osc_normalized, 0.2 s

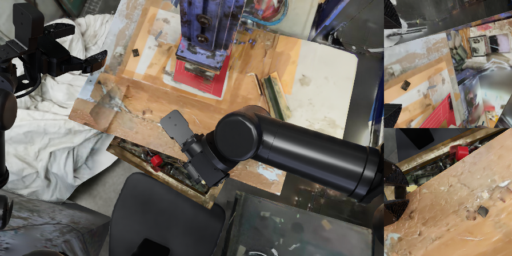R 272 -55 28, 0 0 -100, 86 -51 0, 20. L 473 327 120, 77 -24 -60, -30 -96 0, 105. Camera 227 -41 760, 18 6 -98, 36 -93 1

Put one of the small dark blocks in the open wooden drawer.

[-0.042, 0.025, -0.022, 0.000, 0.000, 0.000, 1.00, 0.000, 0.000, 0.000, 0.000, 0.000, 0.000, -1.00]
